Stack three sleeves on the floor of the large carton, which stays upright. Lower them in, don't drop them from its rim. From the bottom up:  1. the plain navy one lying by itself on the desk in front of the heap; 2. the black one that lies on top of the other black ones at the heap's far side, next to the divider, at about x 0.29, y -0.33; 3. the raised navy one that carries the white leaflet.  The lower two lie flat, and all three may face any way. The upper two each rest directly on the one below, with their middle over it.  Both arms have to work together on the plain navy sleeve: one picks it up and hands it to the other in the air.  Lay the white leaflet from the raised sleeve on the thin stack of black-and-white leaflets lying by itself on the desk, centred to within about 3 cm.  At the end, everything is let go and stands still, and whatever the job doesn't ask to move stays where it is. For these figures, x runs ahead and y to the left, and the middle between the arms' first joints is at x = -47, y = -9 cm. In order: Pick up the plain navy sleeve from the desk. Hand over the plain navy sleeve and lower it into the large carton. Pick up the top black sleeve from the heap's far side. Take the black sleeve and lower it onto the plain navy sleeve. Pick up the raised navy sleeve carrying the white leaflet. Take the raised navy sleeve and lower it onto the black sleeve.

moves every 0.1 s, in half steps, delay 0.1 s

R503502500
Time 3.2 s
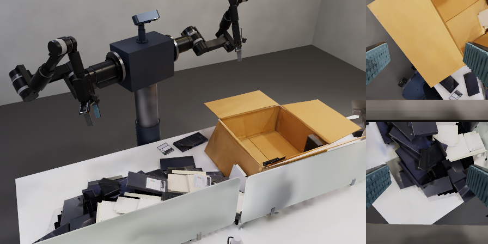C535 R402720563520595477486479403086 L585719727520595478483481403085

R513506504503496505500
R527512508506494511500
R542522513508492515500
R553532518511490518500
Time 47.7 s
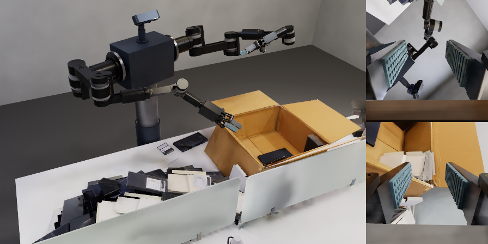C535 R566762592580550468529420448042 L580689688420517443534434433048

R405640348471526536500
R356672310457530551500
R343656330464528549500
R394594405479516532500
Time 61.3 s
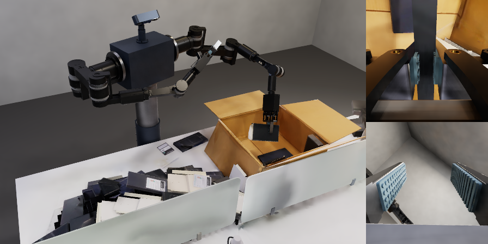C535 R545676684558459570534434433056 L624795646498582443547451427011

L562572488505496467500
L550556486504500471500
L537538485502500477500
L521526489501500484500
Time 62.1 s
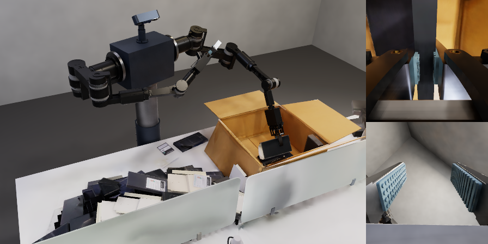C535 R545676684558459570534434433056 L639812642524581447534442426011

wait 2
L500512500
L500524500
L499520499
L499508499500500500540
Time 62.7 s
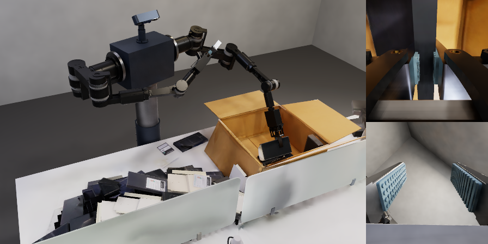C535 R545676684558459570534434433056 L639815642524581447533442426011

L500502500500500500540
L500500500500500500530
L500500500500500500511
L495508509504500501500
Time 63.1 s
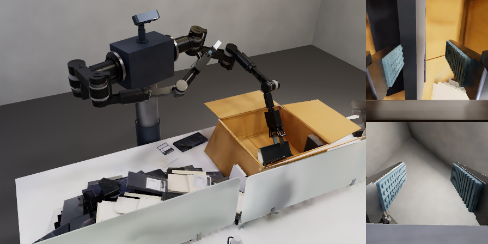C535 R545676684558459570534434433056 L640816642524581447533442426048

L492514517506500503500
L491516519506500503500
L490518520506500503500
L490518520506500503500
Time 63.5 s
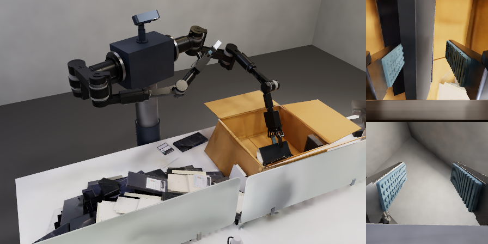C535 R545676684558459570534434433056 L638818645522584450534445424048

L494514516
L495512514504500501500
L492514517
L491514516503500503500
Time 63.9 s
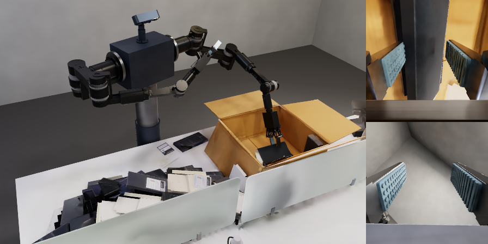C535 R545676684558459570534434433056 L636821649521585453535448422048

L494514516504500504500
L495512514
L495510512503500500500
L493508510504500501500
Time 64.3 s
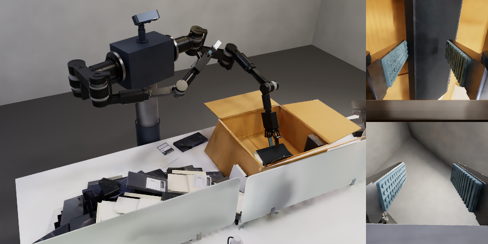C535 R545676684558459570534434433056 L635824652520587455536451421048

L495508509
L496506507
L499490504
L500476503
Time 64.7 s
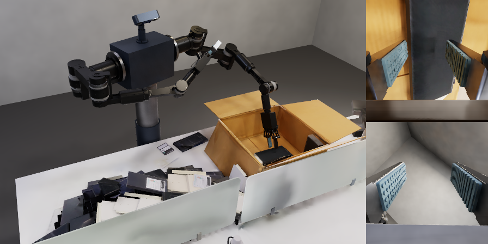C535 R545676684558459570534434433056 L634825654519588456536452420048

L500472503
L500476503
L500488500
hold
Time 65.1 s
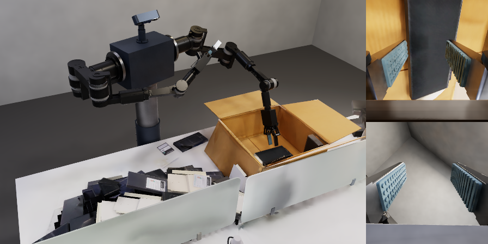C535 R545676684558459570534434433056 L634821654519588456536452420048

hold
hold
L495476493499500501500
L483412471493504505500
L460336451485508511500
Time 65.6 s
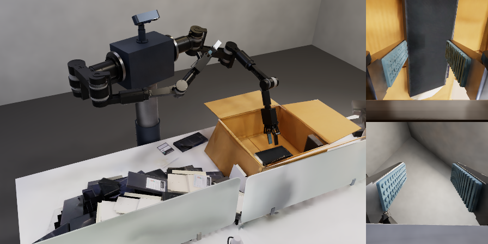C535 R545676684558459570534434433056 L633816653518588455536452420048

L435274444480512514500
L407246457478518513500
L385248478479524511500
L380278502482524508500
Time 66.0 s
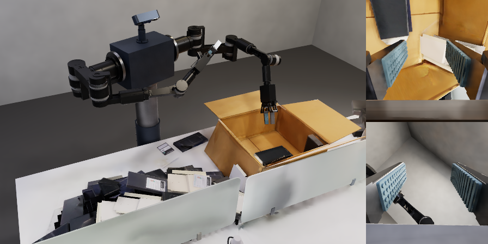C535 R545676684558459570534433433056 L616769643504582442532444424048

L395330516488522505500
L433400515493514502500
L476460506497504500500
L495492503
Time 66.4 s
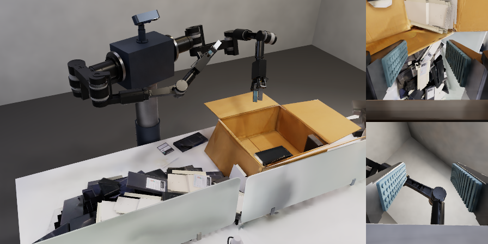C535 R545676684558459570534433433056 L598739645494577436524439424048

hold
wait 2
R498502496
R495506482496502499500
R492510461493504496500
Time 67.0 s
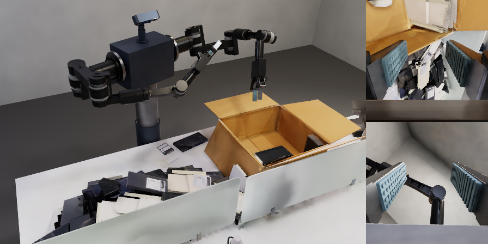C535 R545676683558459570533433433056 L598739645494577436524439424048

R488514441490508493500
R482520425485510492500
R474526409484512491500
R466532397481512491500
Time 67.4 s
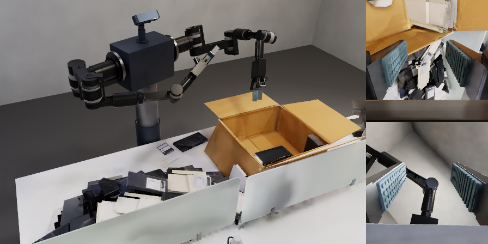C535 R541679670560462570526426438056 L598739645494577436524439424048

R459538393478514491500
R450546385475516491500
R441552383473516492500
R434556382471516493500
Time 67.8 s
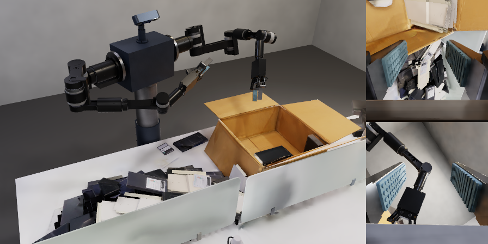C535 R532688647565470570515415450056 L598739645494577436524439424048

R427560384470516497500
R420566388469516499500
R413570390469516499500
R411570402469516502500
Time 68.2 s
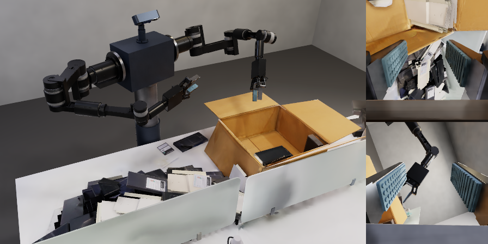C535 R515701624572484567508405469056 L598739645494577436524439424048

R406572407469516505500
R403574410471516506500
R402574423471514509500
R405572429474514511500
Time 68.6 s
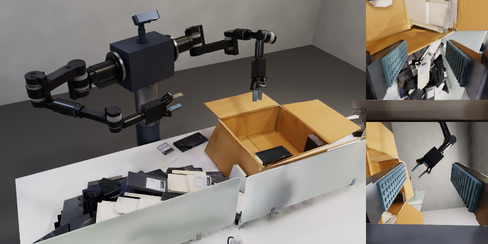C535 R495717605579502561509401491056 L598739645494577436524439424048

R409568440477512511500
R413562447479512511500
R421556456482510511500
R429550466485508511500
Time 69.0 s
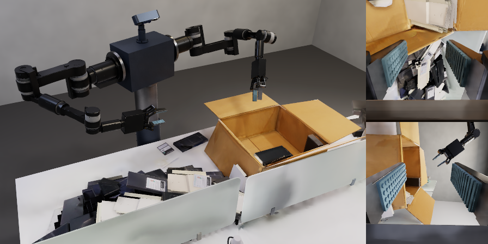C535 R476731594583518553517402507056 L598739645494577436524439424048

R439544472486508509500
R452534479489506509500
R464524484493504507500
R480514493
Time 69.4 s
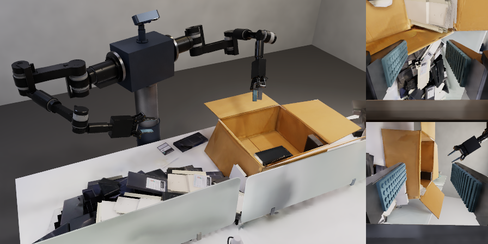C535 R464740588584528547524404515056 L598739645494577436524439424048

R493504496
hold
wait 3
R487524478499510501500
R450582421495530509500
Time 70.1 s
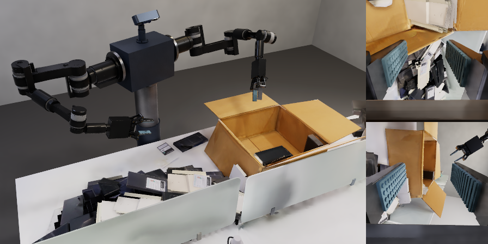C535 R462741587584530545525404515056 L598739645494577436524439424048

R392646369490548520500
R336678359483554531500
R318664385482546535500
R356612430489532528500
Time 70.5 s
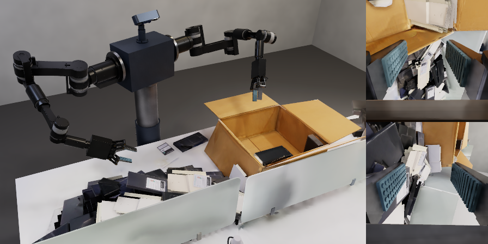C535 R436771562588547513545412514056 L598739645494577436524439424048

R438542474498514511500
R487508496
hold
hold
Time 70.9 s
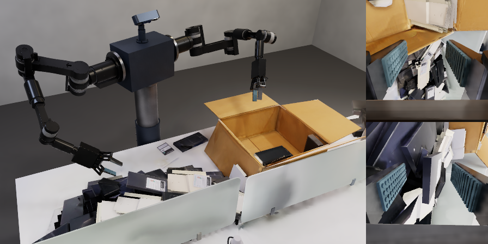C535 R423781556584554503554416512056 L598739645494577436524439424048

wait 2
R511508499501498501500
R530520500507498501500
R534520501507498501500
R520510502
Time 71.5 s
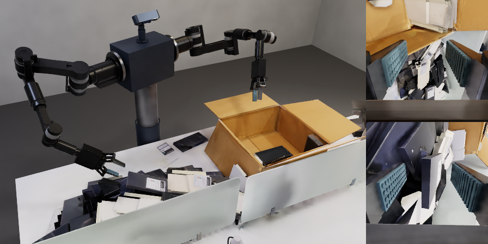C535 R427783556584554505554416510056 L598739645494577436524439424048

R504502501
hold
hold
hold
R510506498500502500481
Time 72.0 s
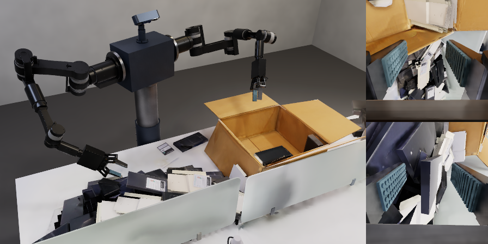C535 R429784556584555506554416509056 L598739645494577436524439424048

R520514499500502500481
R524516500501500501486
R516510501
R517508502
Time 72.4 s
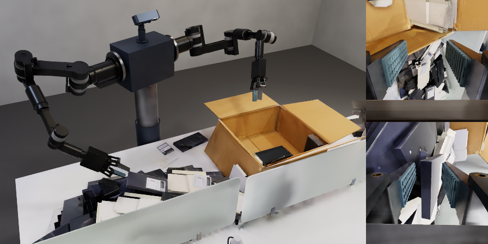C535 R432786556583555506554417508033 L598739645494577436524439424048

R523512502500500497500
R524512503
R523512504
R524510503500500494500
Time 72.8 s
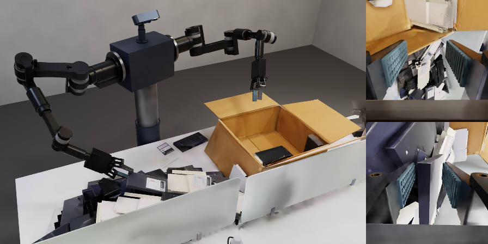C535 R437788556584554506554416509034 L598739645494577436524439424048

R524510503501500490500
R523510502504500493500
R514506502
R511494502501500487500
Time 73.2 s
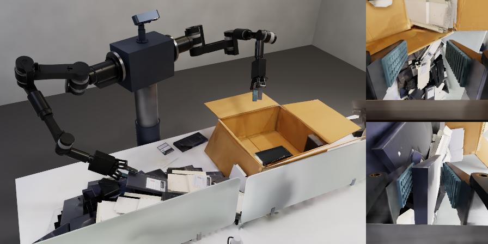C535 R441790556586550506549413508034 L598739645494577436524439424048

R511482502502500477500
R506490503504500487474
R501498501503500497474
R500500500500500500482
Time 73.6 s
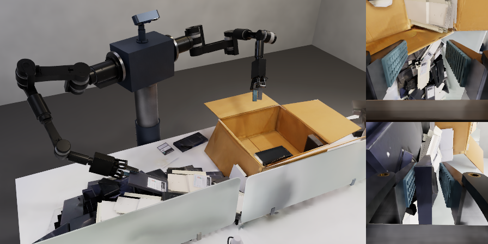C535 R443788557591541507541409508019 L598739645494577436524439424048

hold
R500492500500500497500
R500484500
R500478500501500493500
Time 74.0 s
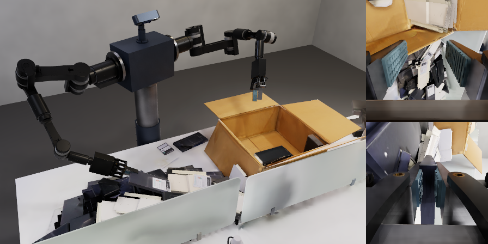C535 R443787557591540507540409508011 L598739645494577436524439424048

R500472500501500490500
R500472500502500489500
R499472499501500490500
R500480500501500493500
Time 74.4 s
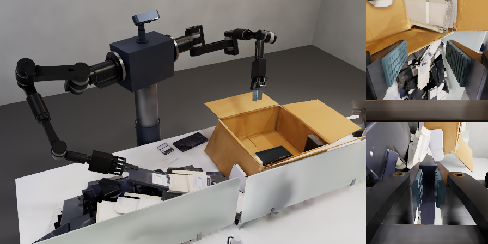C535 R443781557594534508533406507011 L598739645494577436524439424048

R500492500
hold
hold
hold
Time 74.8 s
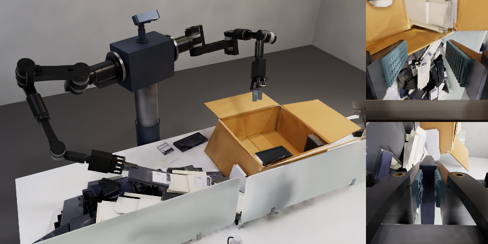C535 R443779557595531508531405507011 L598739645494577436524439424048

R503506511500498500500
R514522542500490497500
R526540582501482493500
R532550617504476487500
R532550636505476483500
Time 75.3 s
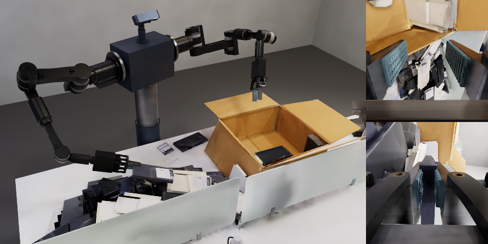C535 R447785569595528517526404511011 L598739645494577436524439424048

R529546641507480480500
R526538639507484480500
R519526619508488483500
R512514591508494485500
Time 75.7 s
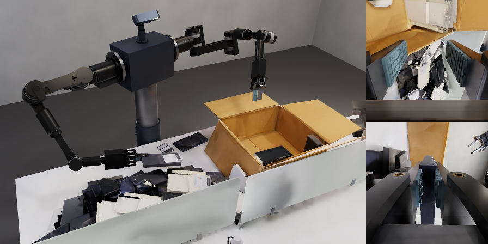C535 R453794598594513531510401511011 L598739645494577436524439424048

R506508556505498491500
R501504523
R500502506
hold
